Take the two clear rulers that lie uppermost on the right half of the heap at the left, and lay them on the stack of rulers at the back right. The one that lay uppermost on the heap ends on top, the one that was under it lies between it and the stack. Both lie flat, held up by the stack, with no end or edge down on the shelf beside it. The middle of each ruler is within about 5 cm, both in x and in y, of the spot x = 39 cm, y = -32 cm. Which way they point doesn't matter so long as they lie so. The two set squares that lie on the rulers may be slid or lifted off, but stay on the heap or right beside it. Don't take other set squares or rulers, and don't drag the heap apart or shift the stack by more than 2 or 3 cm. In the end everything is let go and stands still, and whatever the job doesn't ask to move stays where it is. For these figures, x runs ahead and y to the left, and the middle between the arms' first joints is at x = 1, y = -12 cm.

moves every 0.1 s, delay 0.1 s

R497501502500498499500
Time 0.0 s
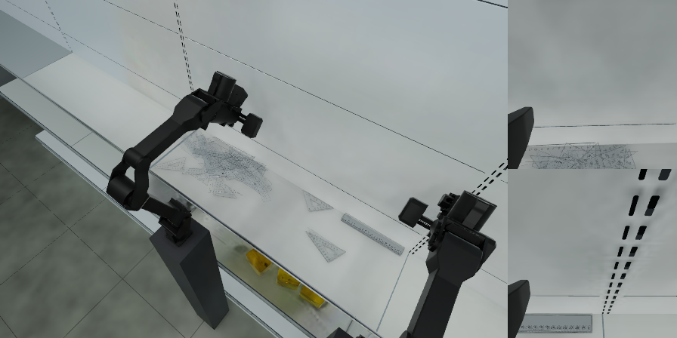C553 R619677333544567560581500441087 L498676426548566558578498437086

R490506509500493498500
R479512518501486495500
R468517525501480492500
R458521527502475490500
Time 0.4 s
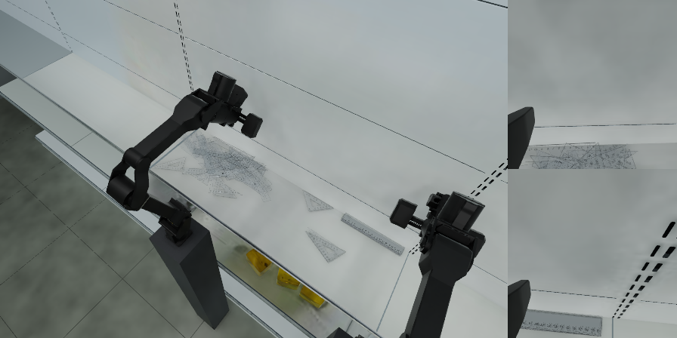C553 R613681337539565566588496452087 L498676426548566558578498437086

R449525527503471489500
R441528524504468487500
R435529518505467486500
R433529510507467486500
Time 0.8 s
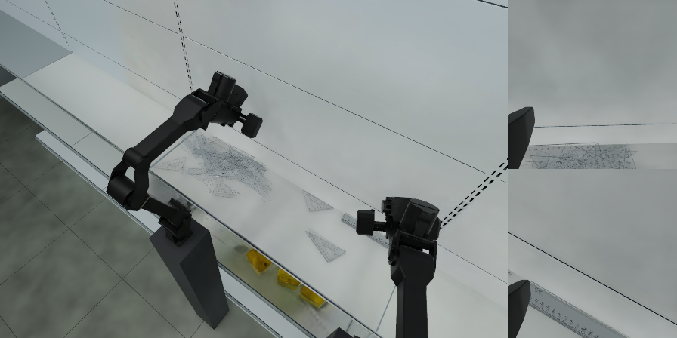C553 R589693348514556582598480497087 L498676426548566558578498437086

R435529503508468486500
R439526496508470487500
R445523491508474488500
R455519489508479491500
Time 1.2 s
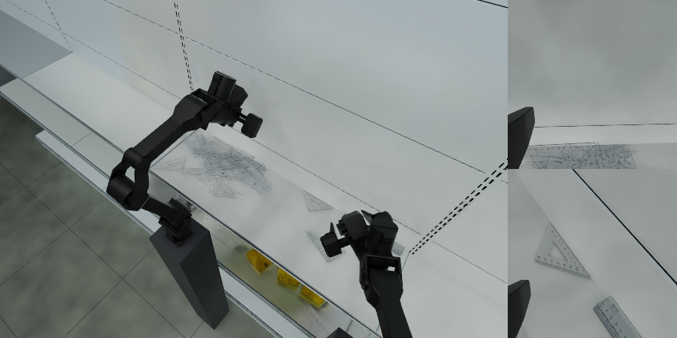C553 R565704348486546588586462534087 L498676426548566558578498437086

R467514490506484493500
R481508493504490496500
R492502497502496498500
R498500499
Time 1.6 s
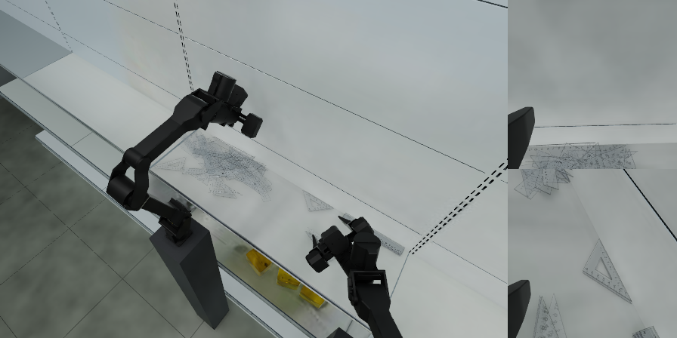C553 R556707345476542587577454544087 L498676426548566558578498437086

hold
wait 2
R499500501
R498498506499498497500
R495495513498495492500
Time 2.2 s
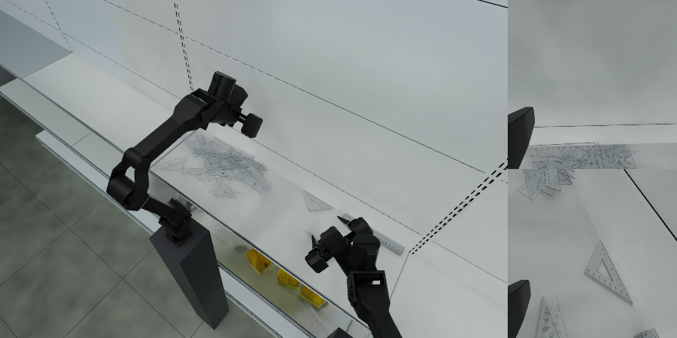C553 R556707346475543587577454544087 L498676426548566558578498437086

R491494520497493488500
R487494526497490485500
R485495532497488483500
R482497536497486481500
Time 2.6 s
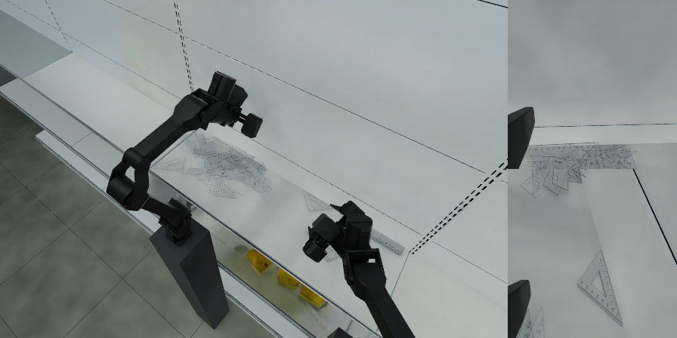C553 R551705356473551581559442556087 L498676426548566558578498437086

R478501539496484479500
R475506540496482478500
R473511541496481478500
R471515540497480479500
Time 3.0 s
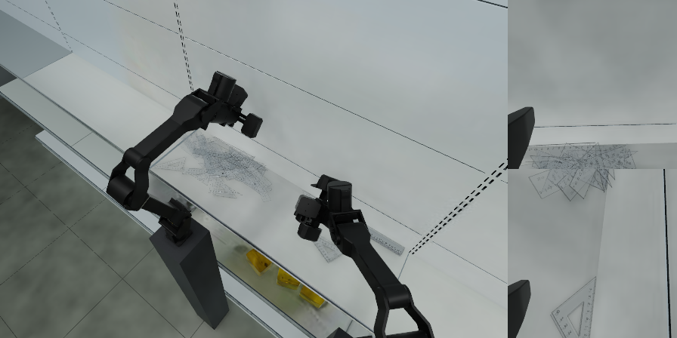C553 R542707372470564571525434571087 L498676426548566558578498437086

R469520538497479479500
R468523534498479480500
R469525530498480482500
R471526525498481484500
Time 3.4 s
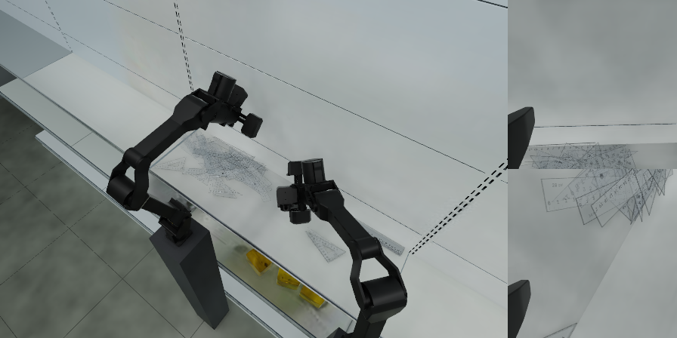C553 R530716386470575559485435575087 L498676426548566558578498437086

R475526520498483486500
R479523515499486489500
R484517511499490492500
R490510506499494495500
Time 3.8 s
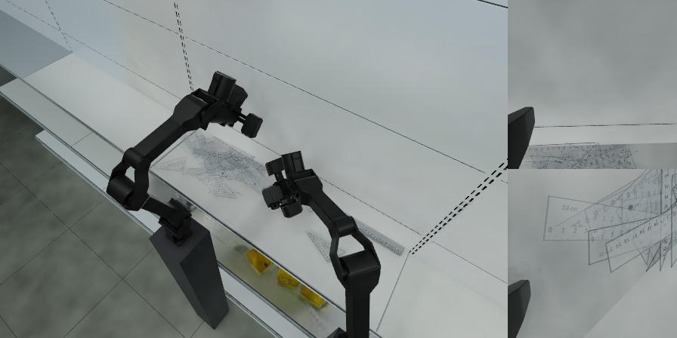C553 R522725392470581551462441571087 L498676426548566558578498437086

R496504502500498498500
hold
hold
hold
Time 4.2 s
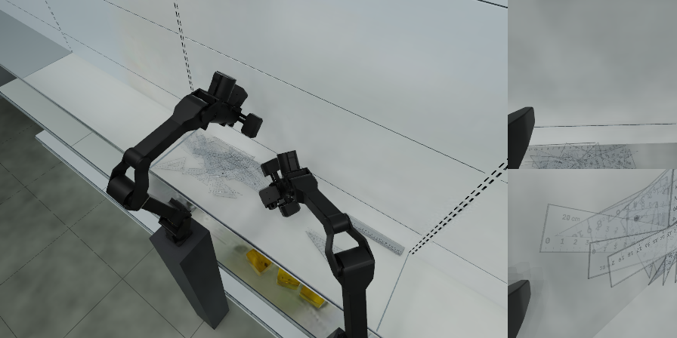C553 R520726393471582550458442570087 L498676426548566558578498437086

hold
R498504503500500500460
R496507506500500500460
R496507507500500500460
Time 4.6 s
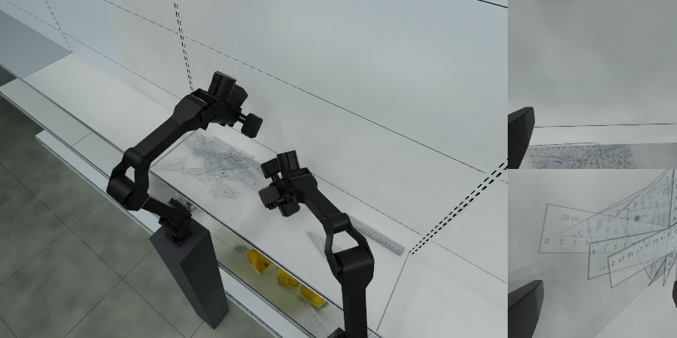C553 R519728394471582550458442570050 L498676426548566558578498437086

R496507506500501500482
R497506505
R497506505
R498504504
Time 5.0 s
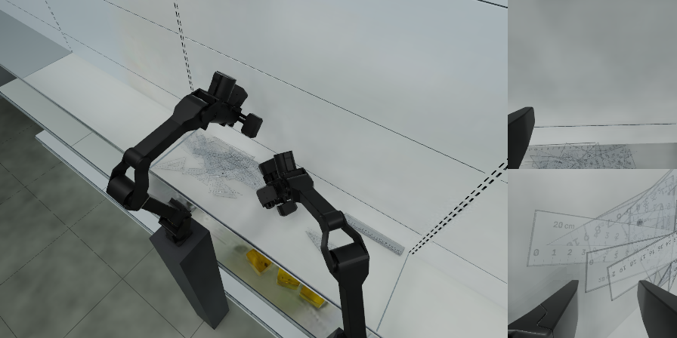C553 R518731396471582550458442570030 L498676426548566558578498437086

R498503504
R498503503
R497504503
R498504503
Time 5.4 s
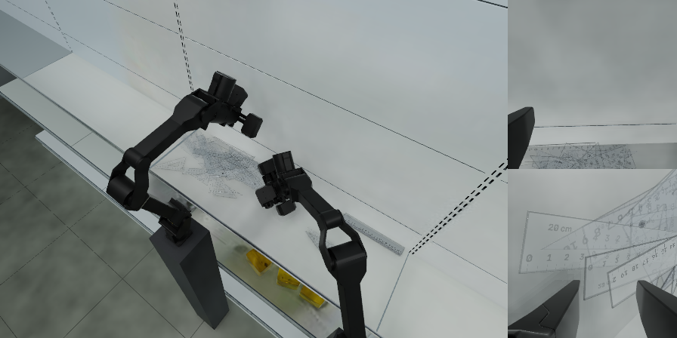C553 R518732397472582550458442570031 L498676426548566558578498437086

R498504503
R498503503
R499503503500501500500
R498503503
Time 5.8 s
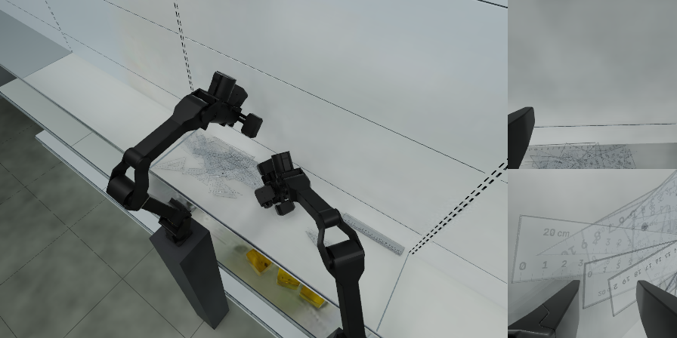C553 R517733398472582550458442570031 L498676426548566558578498437086

R498503503
R498503503
R499502504
R498503503
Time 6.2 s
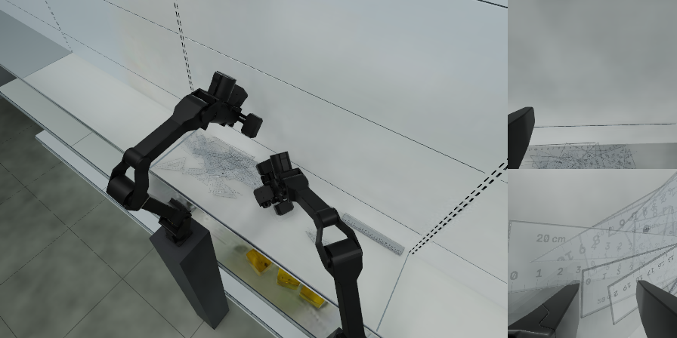C553 R516735400472582550459442571031 L498676426548566558578498437086

R498503503
R498502501
hold
hold
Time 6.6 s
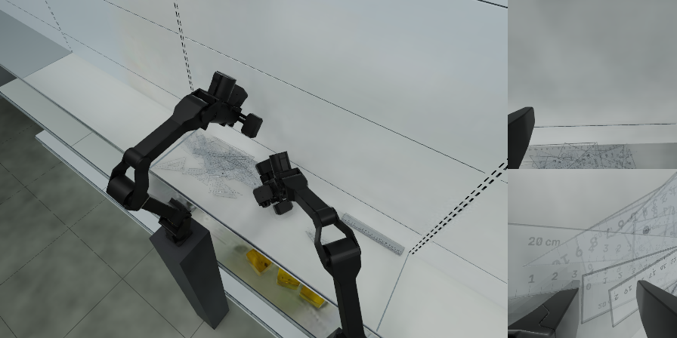C553 R516736400472582550459442571031 L498676426548566558578498437086

hold
R500501501500501500495
R500500501500501500495
R500501501500500500495
R500501500500500500495
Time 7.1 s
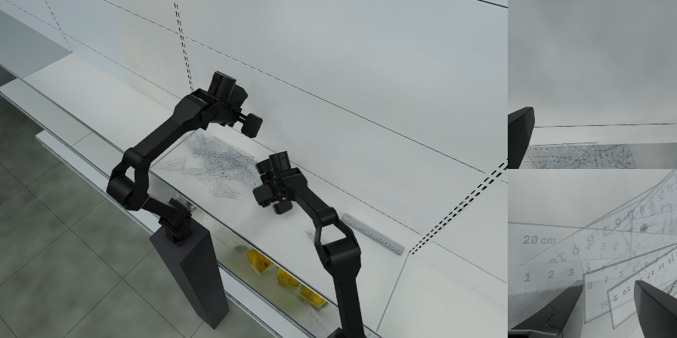C553 R516735401473582551459442571027 L498676426548566558578498437086

R500495500502500502495
R501490499505500503495
R501486499507500504495
R501486500508500504495
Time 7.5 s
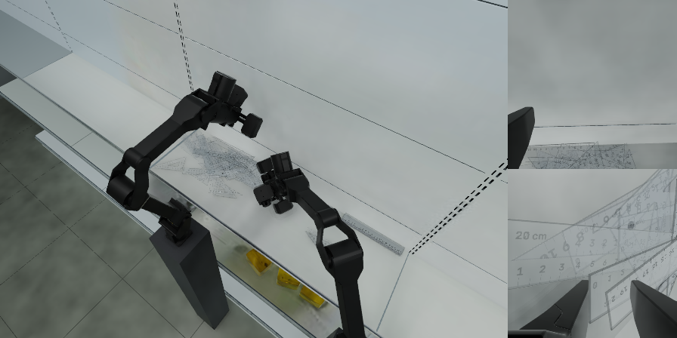C553 R516733401470578555461438568021 L498676426548566558578498437086

R499486500509500505495
R499486501510500505495
R500487501510500506495
R499486502511500506495
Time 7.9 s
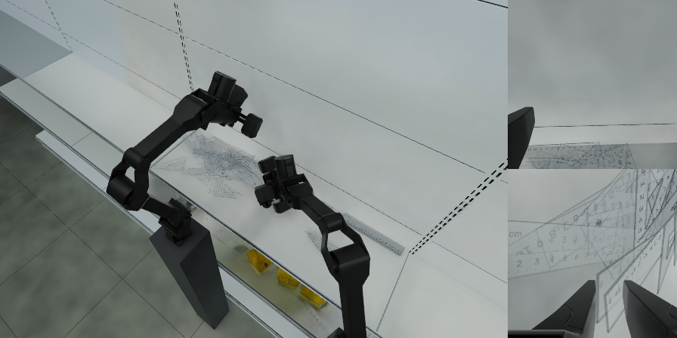C553 R515727401465569564466427559014 L498676426548566558578498437086

R499485502513500507495
R499485503514500508495
R498486503515500509495
R498486503516500509495
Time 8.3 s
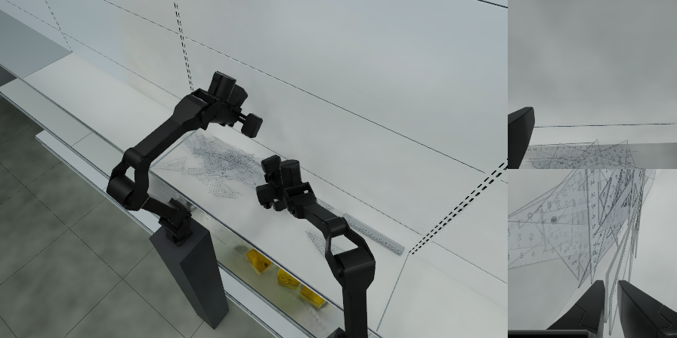C553 R515721403458549577475413542005 L498676426548566558578498437086

R499493502509500505500
hold
R501502499
hold
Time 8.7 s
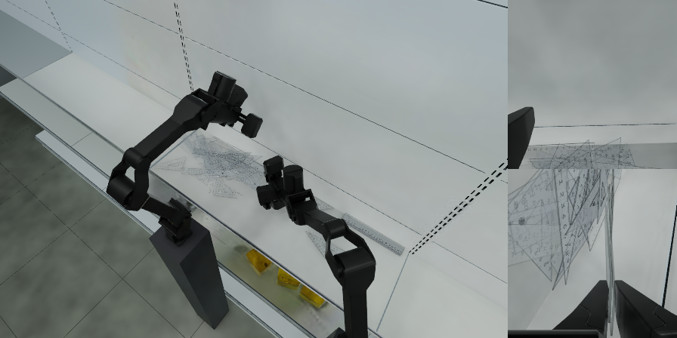C553 R514718403456540580480408535003 L498676426548566558578498437086

R500500500500500500508
hold
hold
R500495500498500498504
R501489499495500497500
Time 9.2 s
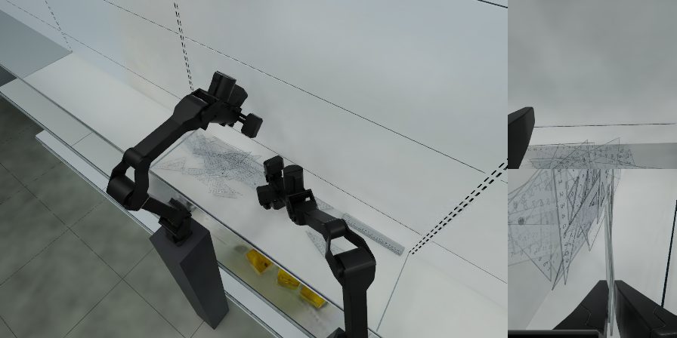C553 R515718403456541580479409536003 L498676426548566558578498437086

R500486500494500497500
R500492500497500498500
R499498500
hold
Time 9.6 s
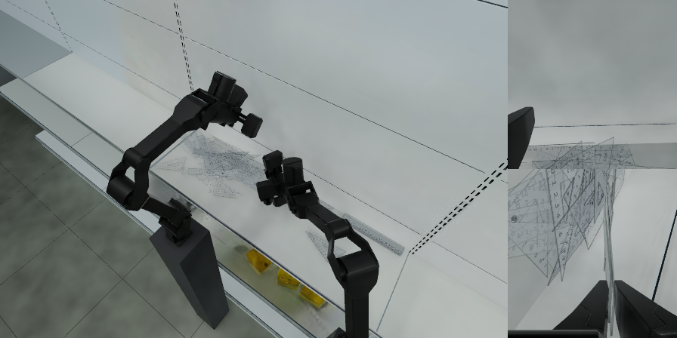C553 R515715403457547578477412540003 L498676426548566558578498437086

hold
hold
R504497497
R512491488
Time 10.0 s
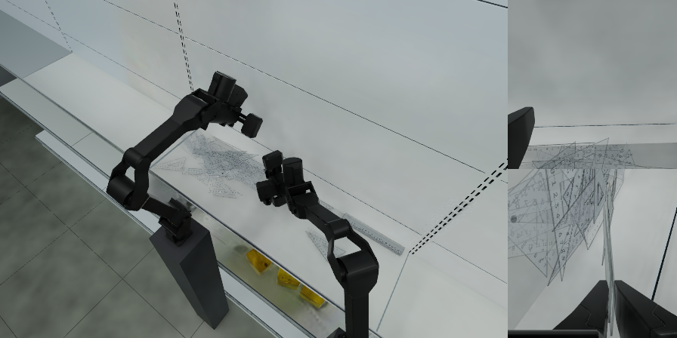C553 R515714403458547578477412540002 L498676426548566558578498437086

R524484475
R533480463
R537480453
R537483448500501500500
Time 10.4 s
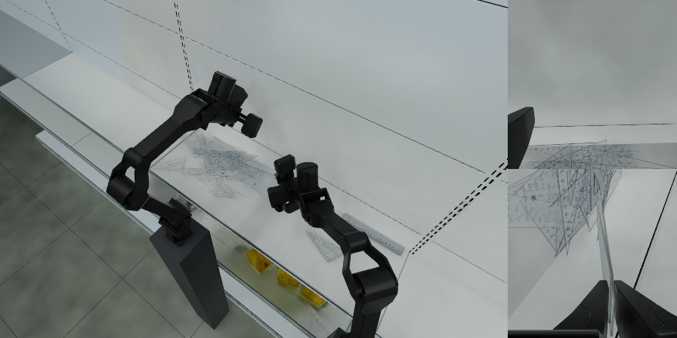C553 R525708392458547578477412541002 L498676426548566558578498437086

R534488447
R528495452
R520499461
R511500475
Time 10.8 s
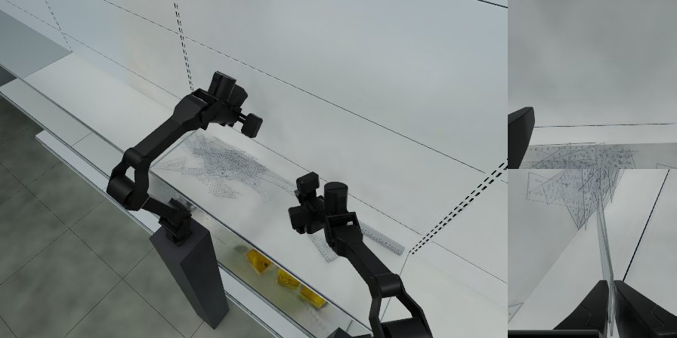C553 R538703370459547578478412541002 L498676426548566558578498437086

R504499490
R501499498
hold
hold
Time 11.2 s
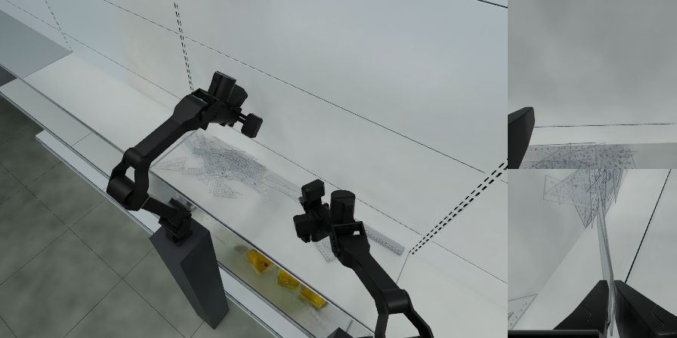C553 R539703368458547578478412541002 L498676426548566558578498437086

hold
R507501501501504500500
R526504502501511500500
R551509503502522499500
R574513499502531499500
R590515490503539499500
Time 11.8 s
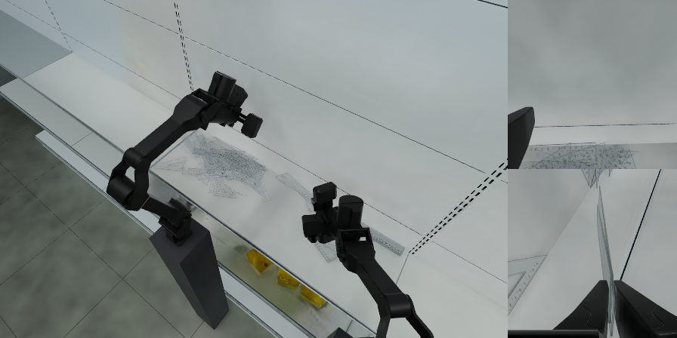C553 R557706368481545587487411543002 L498676426548566558578498437086

R599515477504543499500
R601514464505545499500
R595512453506544499500
R582510446506542499500
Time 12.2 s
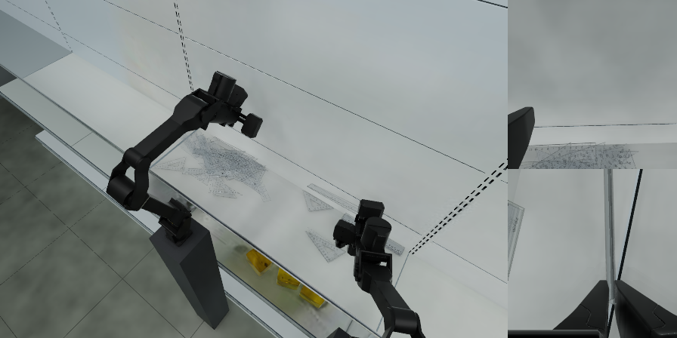C553 R591711356529540587507409540002 L498676426548566558578498437086

R564507446506536499500
R546505454505528499500
R527503470503517499500
R511501487501507500500
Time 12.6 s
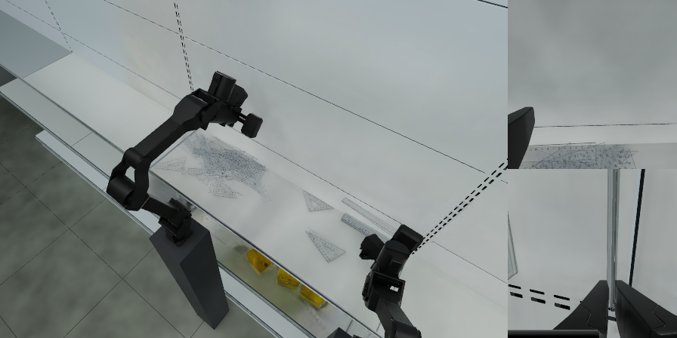C553 R615713337566533567520406527002 L498676426548566558578498437086

R502500497
hold
hold
hold
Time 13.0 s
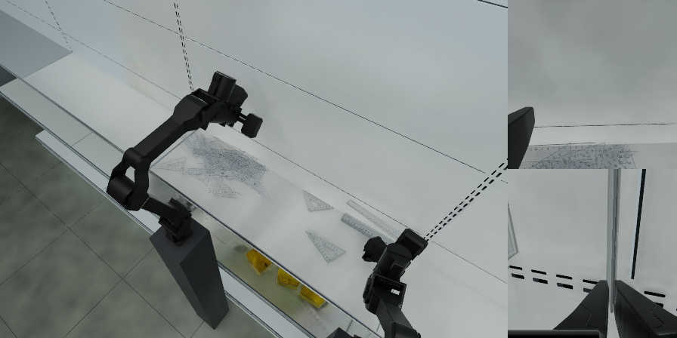C553 R616714335568533565521406526002 L498676426548566558578498437086

hold
R502504502498499501500
R508515505492498505500
R513527507485496510500
R516536506482495515500
R515537502483495518500
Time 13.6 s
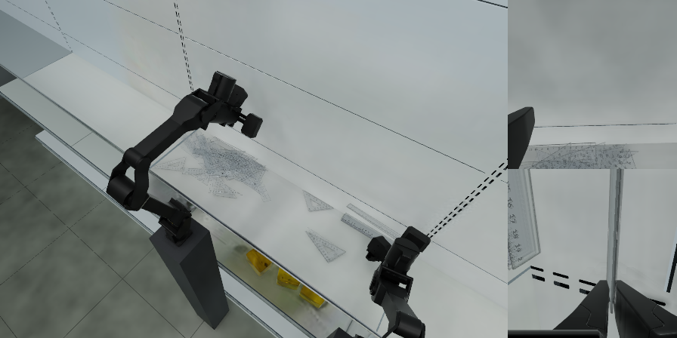C553 R620721336562548562529413539002 L498676426548566558578498437086

R512532498486496517500
R507521497491497512500
R502509499496498505500
R499502500
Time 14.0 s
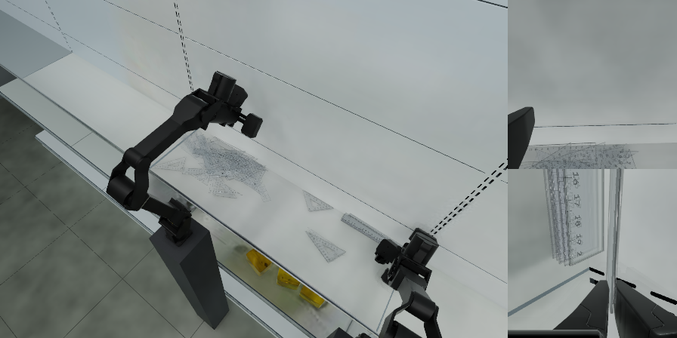C553 R624732336548569554543428554002 L498676426548566558578498437086

R499500501
hold
hold
R499505499497500502517
R498509497494500504517
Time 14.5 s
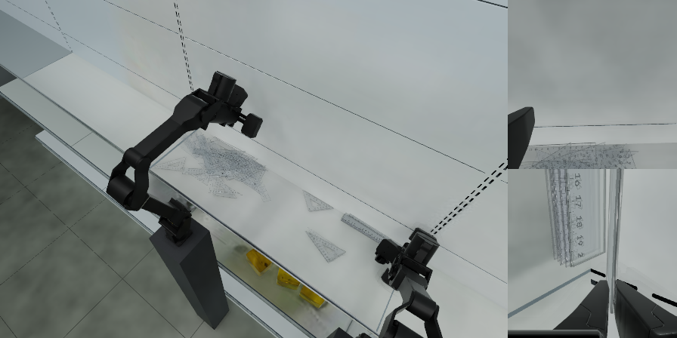C553 R624732336547570554544429555007 L498676426548566558578498437086

R494510493491500507512
R492507490490500509500
R494504492493500506500
R495501493497500503500
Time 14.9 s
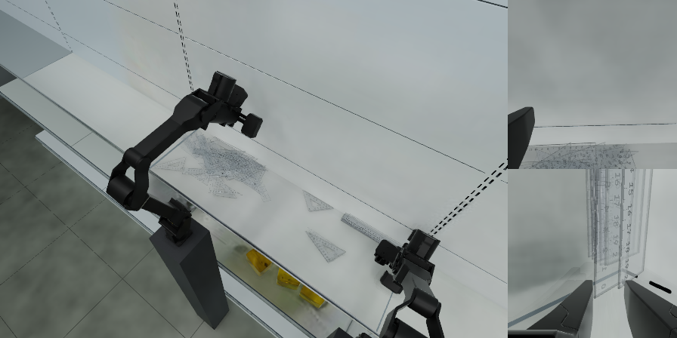C553 R622735333540580545550440562018 L498676426548566558578498437086

R494500493
R499500500502500499500
R504500508504500496500
R508500513506500495500
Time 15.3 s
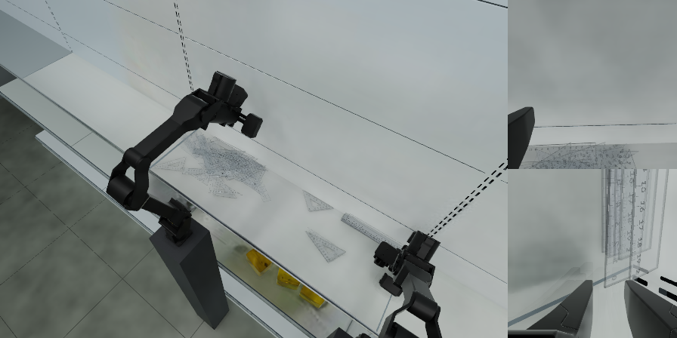C553 R621735333541578547549438561018 L498676426548566558578498437086

R505500508504500497500
R501501503
R500501500
R498498495
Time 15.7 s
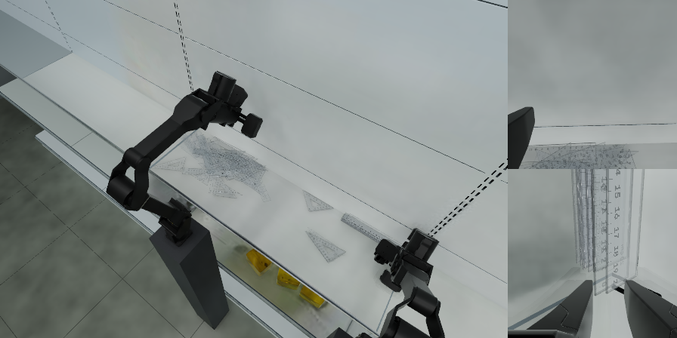C553 R623735335543576549547435559018 L498676426548566558578498437086

R494495491498500501500
R493494489497500502500
R494494491497499502500
R495491493499499502519
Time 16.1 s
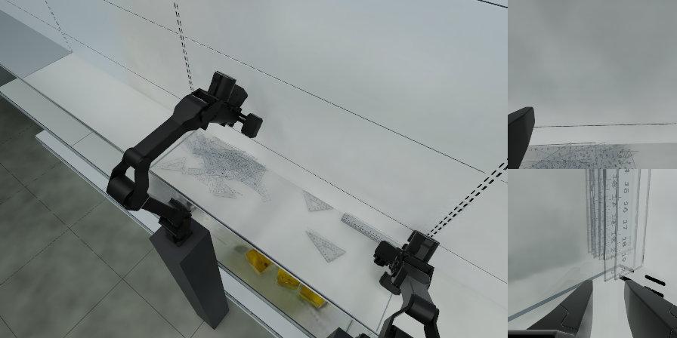C553 R620733331541578547549437561018 L498676426548566558578498437086

R494489493499500501519
R494488493499500501508
R494489493
R495488493499500501500
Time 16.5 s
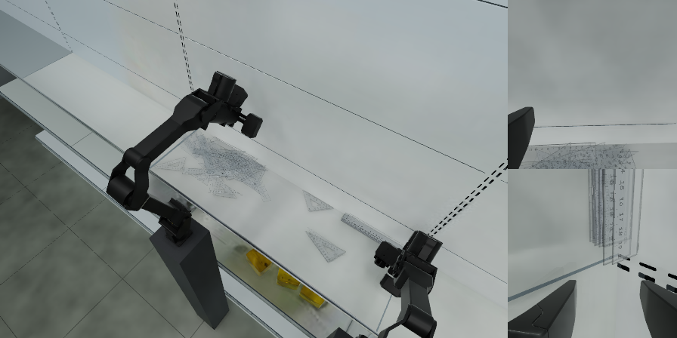C553 R618728329540579546549439562036 L498676426548566558578498437086

R495488494
R494487494499500501500
R496492495
R499497498
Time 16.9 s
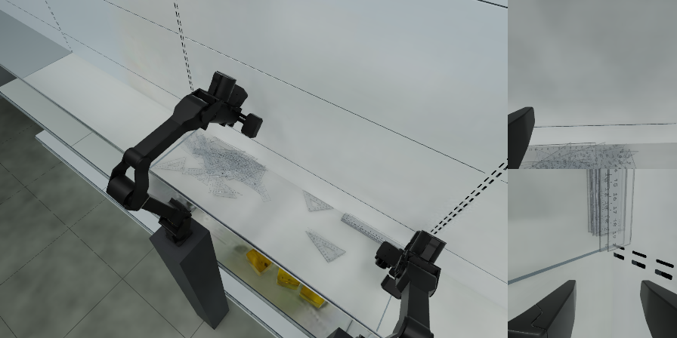C553 R617724327539580545550440563036 L498676426548566558578498437086

hold
hold
hold
hold
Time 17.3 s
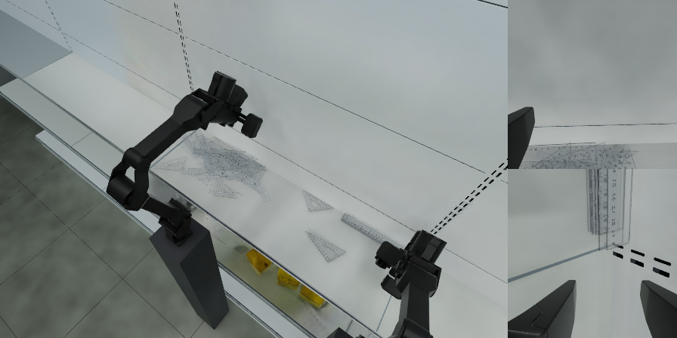C553 R617723326539580545550440562036 L498676426548566558578498437086

hold
hold
hold
hold
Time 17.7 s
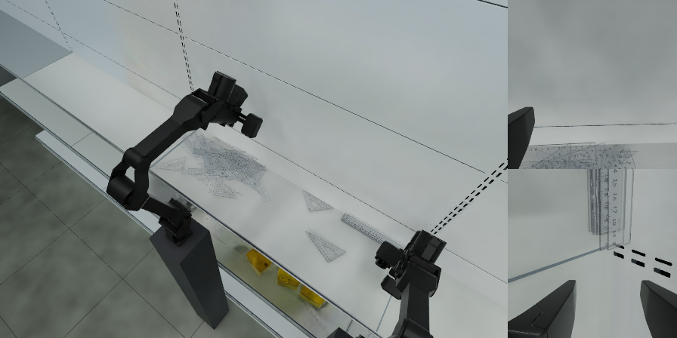C553 R616724326539580545550440563036 L498676426548566558578498437086

hold
hold
hold
hold
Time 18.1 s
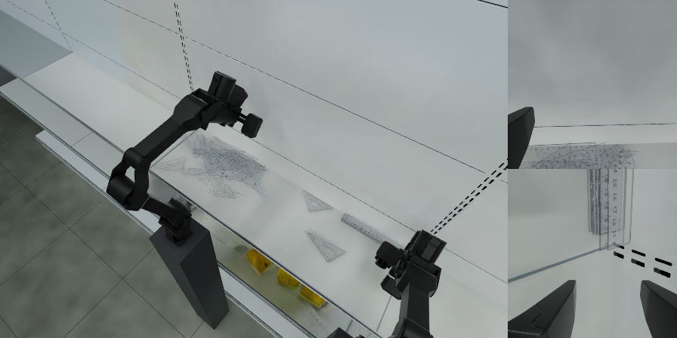C553 R616724326539580545550440563036 L498676426548566558578498437086

done
